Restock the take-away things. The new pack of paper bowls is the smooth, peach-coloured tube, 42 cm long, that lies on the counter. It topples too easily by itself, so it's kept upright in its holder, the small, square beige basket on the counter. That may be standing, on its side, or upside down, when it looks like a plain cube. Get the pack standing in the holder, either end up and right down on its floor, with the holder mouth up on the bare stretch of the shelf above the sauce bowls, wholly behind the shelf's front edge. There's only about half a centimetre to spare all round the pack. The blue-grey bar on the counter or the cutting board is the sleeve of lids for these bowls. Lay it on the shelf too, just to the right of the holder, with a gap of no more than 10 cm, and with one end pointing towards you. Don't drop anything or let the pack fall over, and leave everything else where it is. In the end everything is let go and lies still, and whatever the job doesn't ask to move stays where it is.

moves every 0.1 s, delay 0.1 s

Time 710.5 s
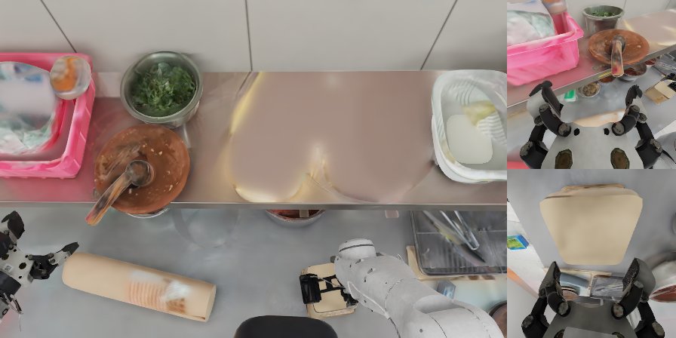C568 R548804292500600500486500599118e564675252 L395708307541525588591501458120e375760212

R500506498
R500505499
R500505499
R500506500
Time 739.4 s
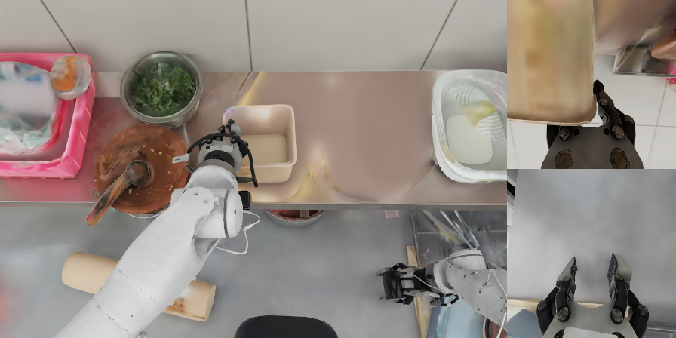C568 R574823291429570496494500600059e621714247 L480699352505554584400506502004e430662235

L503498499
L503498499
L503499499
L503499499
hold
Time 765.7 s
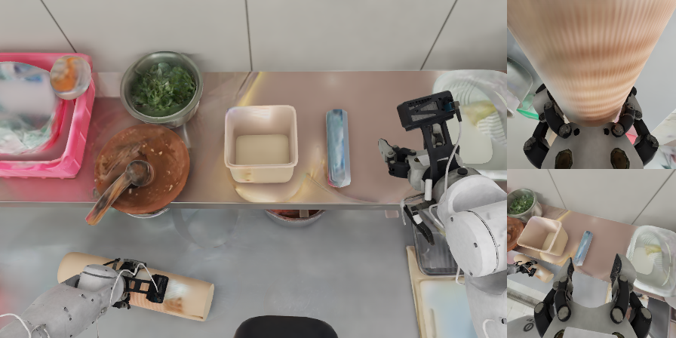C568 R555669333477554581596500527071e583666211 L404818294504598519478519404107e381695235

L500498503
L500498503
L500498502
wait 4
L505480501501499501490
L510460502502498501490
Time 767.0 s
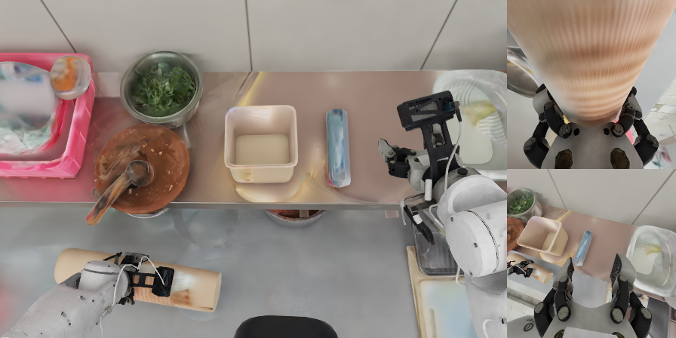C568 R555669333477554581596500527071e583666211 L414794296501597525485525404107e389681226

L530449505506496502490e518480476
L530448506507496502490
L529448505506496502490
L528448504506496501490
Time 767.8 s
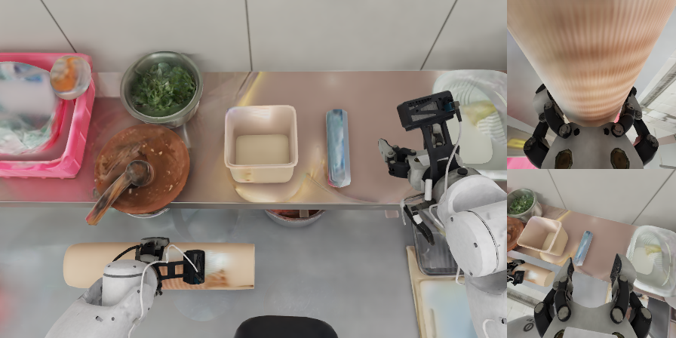C568 R555669333477554581596500527071e583666211 L438754296499593538502538407107e408666206

L528447501508493492490
L528447499508493491490
L527446498508492489490
L527446497509492488490
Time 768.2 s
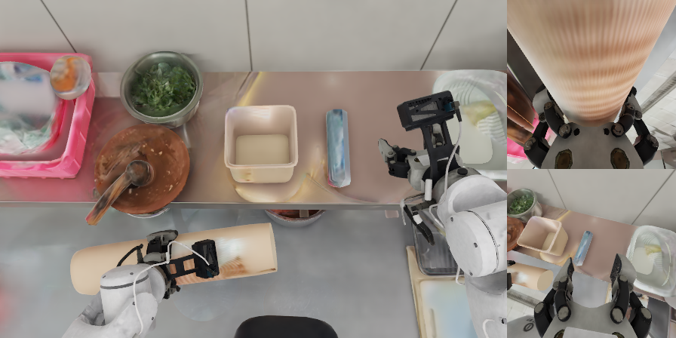C568 R555669333477554581596500527071e583666211 L452731295510588547521545413106e414666194

L526446499509492487490e503506480
L526447500508492486490e498506487
L526448504507493484490
L524448506506493485490
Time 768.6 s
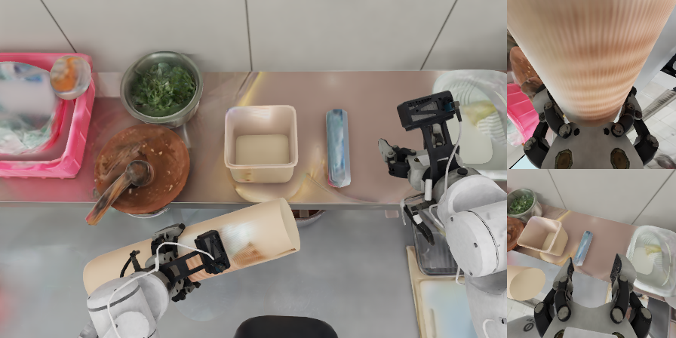C568 R555669333477554581596500527071e583666211 L462713294521581555537546419106e416667189

L522449511506494485490
L521448514506495484490e499497508
L519450518505495483490e496495516
L519451521504496483490
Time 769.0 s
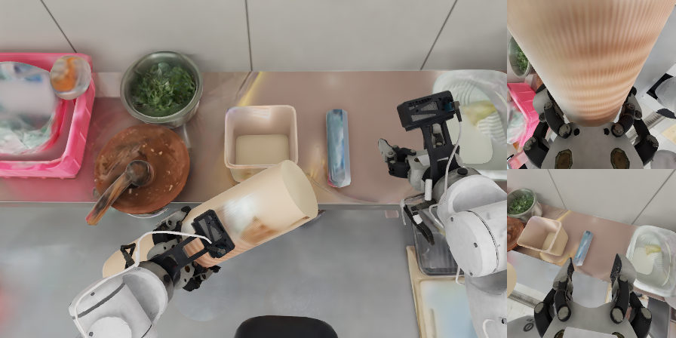C568 R555669333477554581596500527071e583666211 L473690300536569563555539426106e418665191

L517452526503497483490
L515452529503498483490
L514452532503498483490
L514452533503498482490e498493534
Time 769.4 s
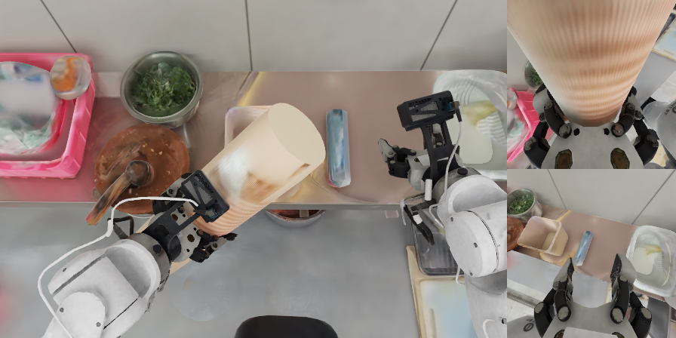C568 R555669333477554581596500527071e583666211 L479672309548558566564528429106e419663199

L514452534502498482490e497494536
L515452533502499482490
L514452533503499482490
L514453533503498482490
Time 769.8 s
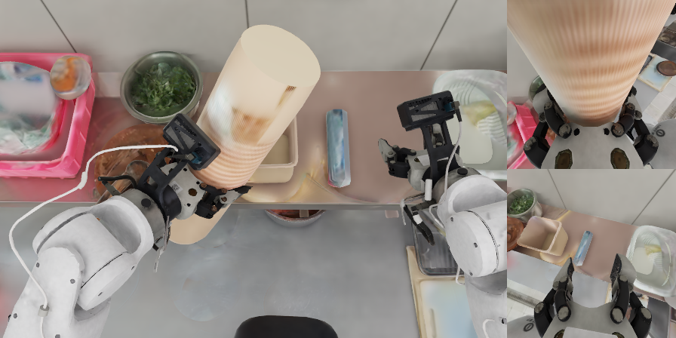C568 R555669333477554581596500527071e583666211 L486652321560541569571513431106e421661213

L514455534503499483490
L515457534503500483490
L514469534504502485490
L513481534506504488490
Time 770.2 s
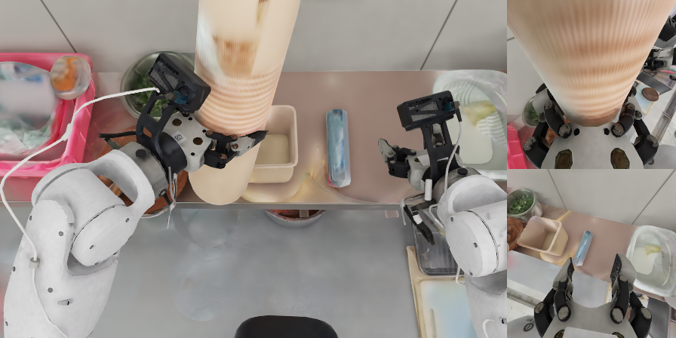C568 R555669333477554581596500527071e583666211 L492635334568523570572500430106e424660225

L509492525504504492490e499506526
L509500522504505494490e496507524
L509500521506506494490
L507505522505505495490
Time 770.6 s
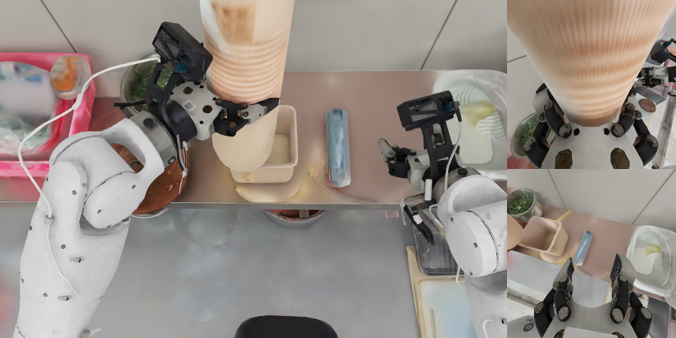C568 R555669333477554581596500527071e583666211 L497633342575510566566499425106e425662235

L505504519504504496490
L504503512502503498490
L503505508502502498490
L502506506502501498490
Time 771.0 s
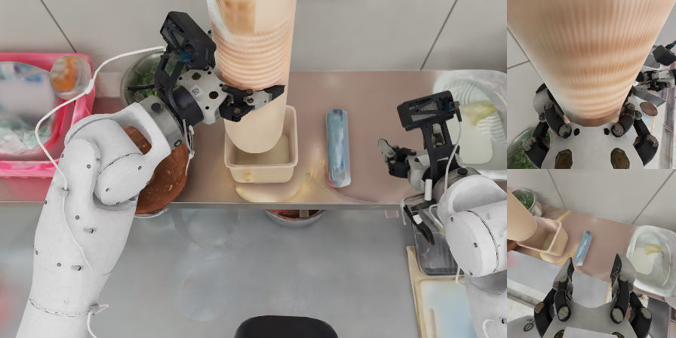C568 R555669333477554581596500527071e583666211 L500633347578504562562500422106e426664240

L501509506501501499490
L498508507
L498506506500501499490
L499506506
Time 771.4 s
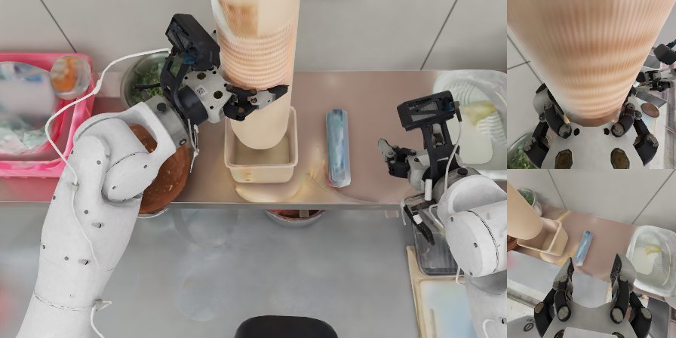C568 R555669333477554581596500527071e583666211 L501636349579502561561500421106e426664241

L499506506501501499490
L499505505
L498505504
L497503503
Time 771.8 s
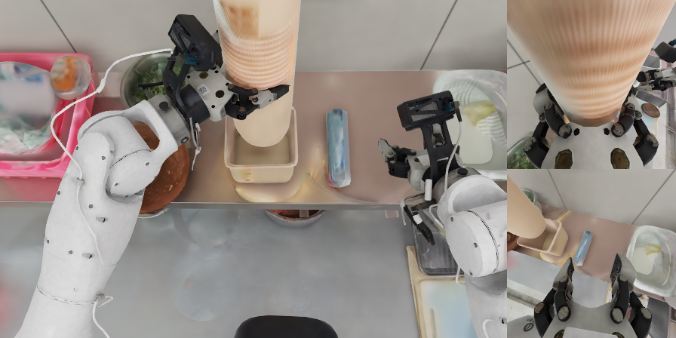C568 R555669333477554581596500527071e583666211 L501637350580501560560501420106e425665242

L498502502
L497502502
L497502502
L498501502
hold
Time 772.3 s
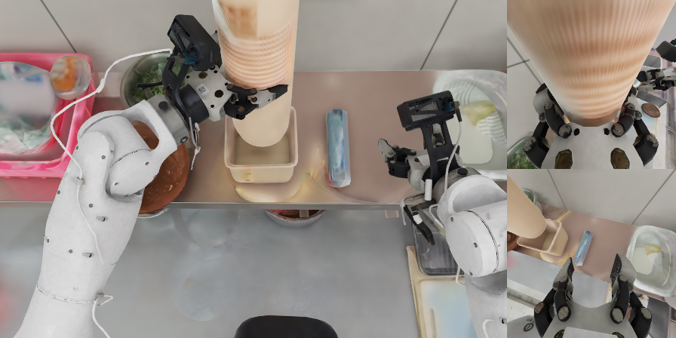C568 R555669333477554581596500527071e583666211 L501638350580501560560500420106e425665242

hold
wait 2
L499510498
L498521496
L498531496
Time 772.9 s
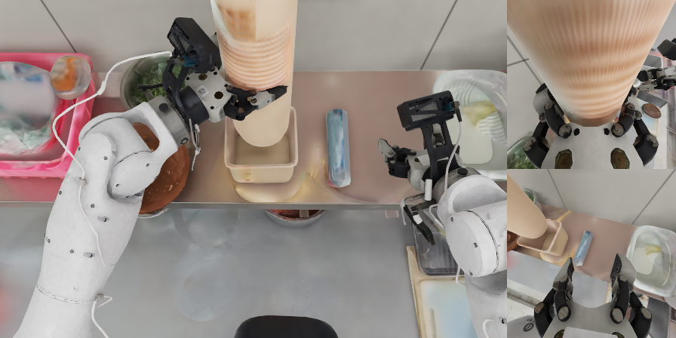C568 R555669333477554581596500527071e583666211 L500642350580500560560501420106e424665241

L500532497
L500533499
L500533499
L500530499
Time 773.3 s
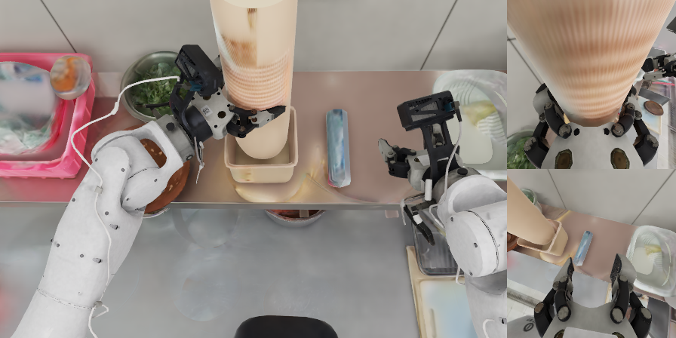C568 R555669333477554581596500527071e583666211 L500654350580500560560501420106e421665239

L500526499e490503501
L500520499e491504502
L501511499
L502510499
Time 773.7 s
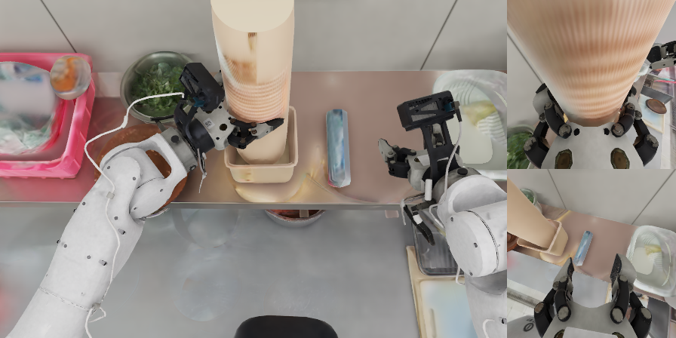C568 R555669333477554581596500527071e583666211 L500662349580501560560501420106e418666239

L501510500
L500512500
L499510501
L500508500
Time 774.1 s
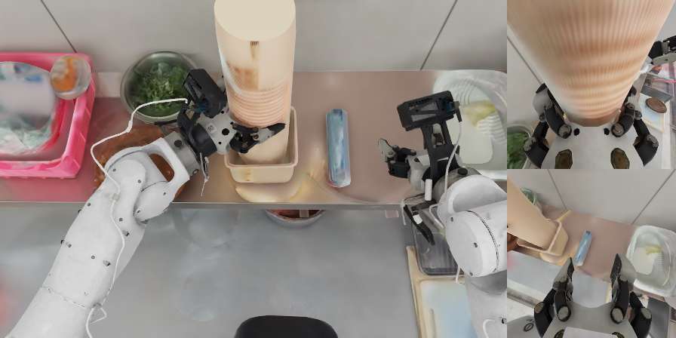C568 R555669333477554581596500527071e583666211 L500665349580501560560501420106e418666239

L500507500
L500507500
L499506501
L500507501
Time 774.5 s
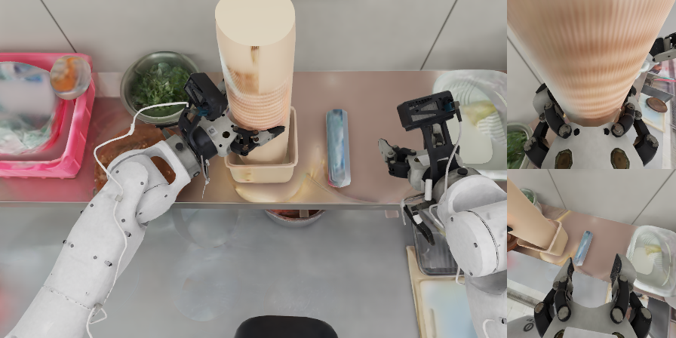C568 R555669333477554581596500527071e583666211 L500668349580501560560501420106e417666239

L500505500
L500503500
hold
hold
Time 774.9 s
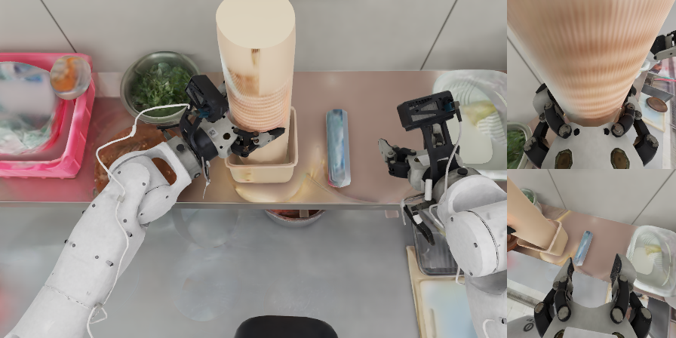C568 R555669333477554581596500527071e583666211 L500669349580501560560500420106e417666239

L499502500
L499505500
L500506500
L500506500
L500506500
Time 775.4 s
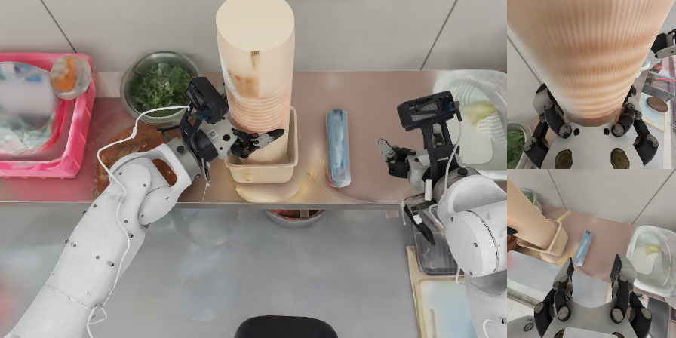C568 R555669333477554581596500527071e583666211 L500670349580501560560501420106e417666239

L500506501
L500506501
L500507500
L500507500
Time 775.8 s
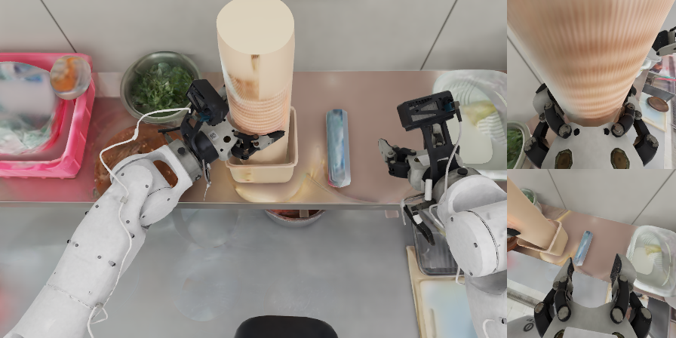C568 R555669333477554581596500527071e583666211 L500672349580501560560501420106e417666239

L500507500
L500506500
L500507500
L500509501
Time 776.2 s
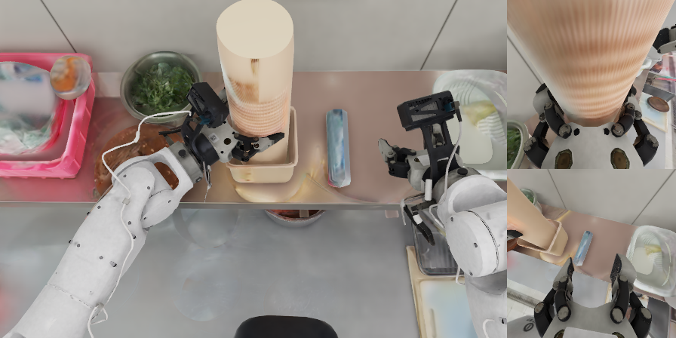C568 R555669333477554581596500527071e583666211 L500673349580500560560501420106e417666240

L500510501
L500511501
L500500500500500500490
hold
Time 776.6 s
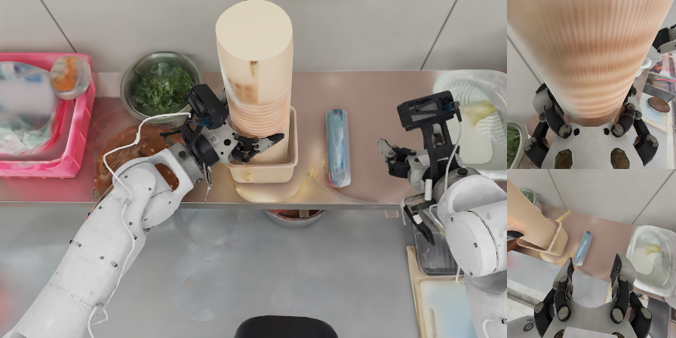C568 R555669333477554581596500527071e583666211 L500673349580499560560501420106e416666240

hold
hold
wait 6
L500501500500500500514
L500501500500500500507
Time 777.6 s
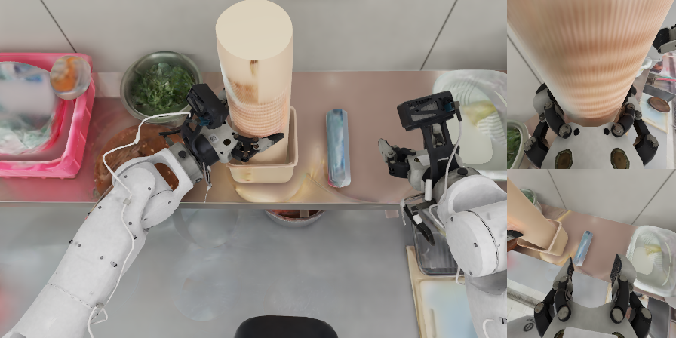C568 R555669333477554581596500527071e583666211 L500673349580499560560501420107e416667240

L500501500500500500505
hold
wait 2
L489500491500500500507
L478500482500500500507
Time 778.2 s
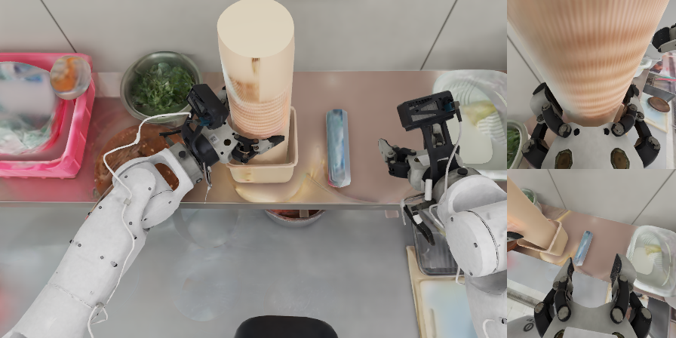C568 R555669333477554581596500527071e583666211 L499674348580500560560501420114e414667238

L472498478501500499506
L475498480
L479499484
L488499490
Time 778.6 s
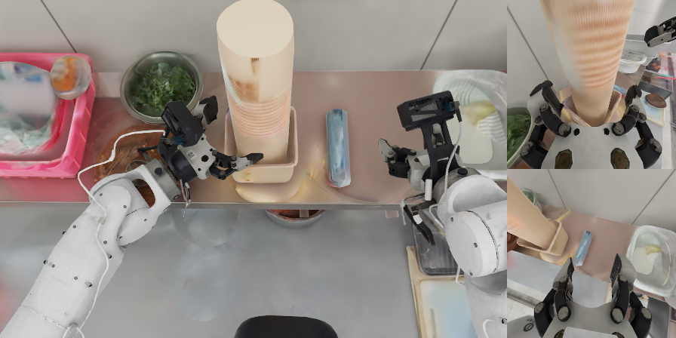C568 R555669333477554581596500527071e583666211 L488674340580498560560501420119e407668231

L490499492
L490499491
L489499492
L492500493
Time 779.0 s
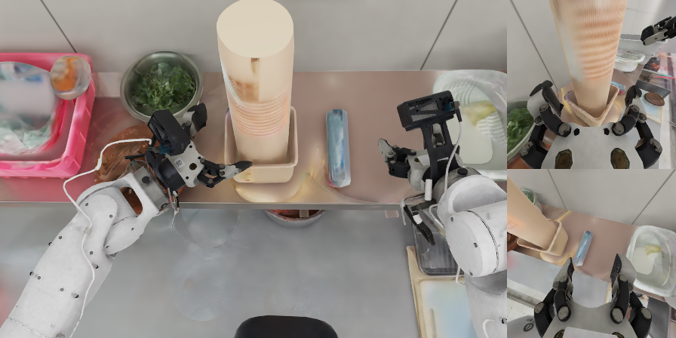C568 R555669333477554581596500527071e583666211 L485674338580498560560501420119e403669227

L493500494e490505495
L494499495e491505496
L495498496
L496499496
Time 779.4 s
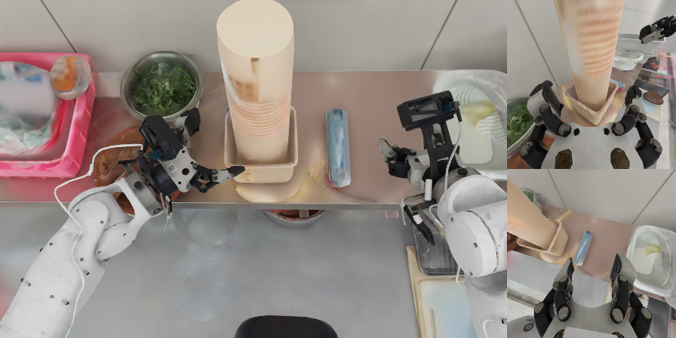C568 R555669333477554581596500527071e583666211 L483674336580498560560501420119e401670226

L495500497
L495500496
L497499497
L499499499
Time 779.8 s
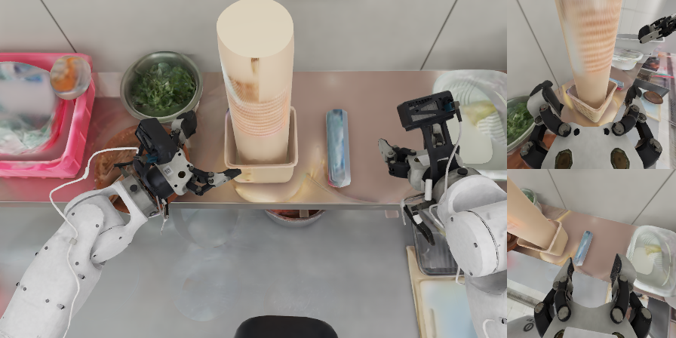C568 R555669333477554581596500527071e583666211 L481674335580498560560501420119e400671225

hold
hold
hold
hold
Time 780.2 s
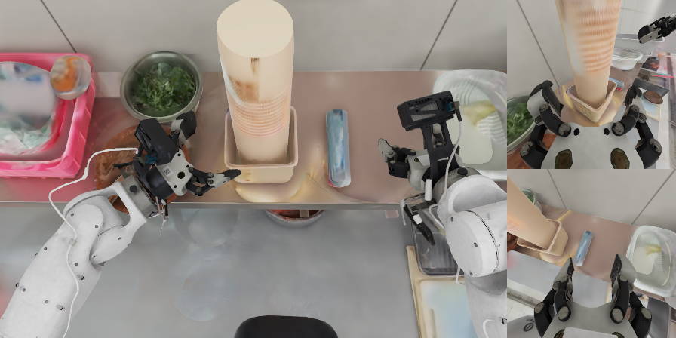C568 R555669333477554581596500527071e583666211 L481674335580498560560501420119e400671224

hold
hold
hold
hold
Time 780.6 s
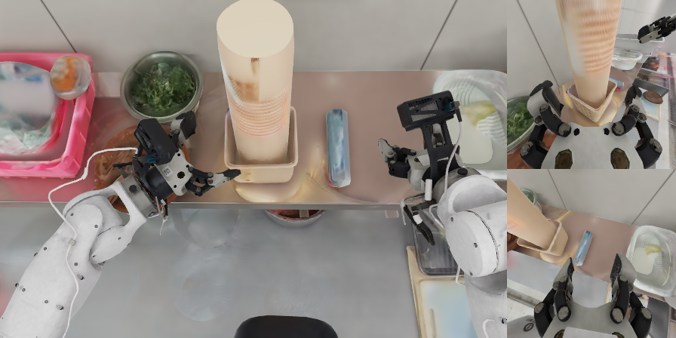C568 R555669333477554581596500527071e583666211 L481674335580498560560501420119e400671224

hold
hold
hold
hold
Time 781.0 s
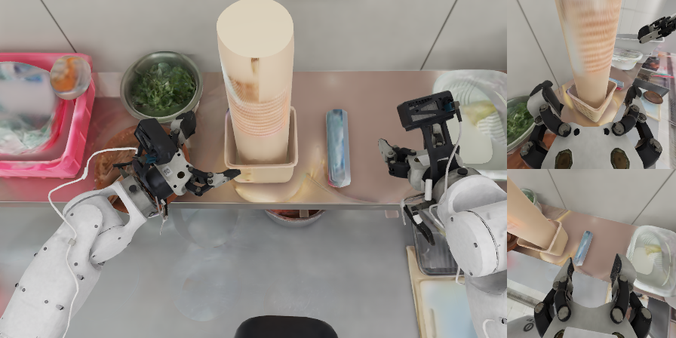C568 R555669333477554581596500527071e583666211 L481674335580498560560501420119e400671224

done
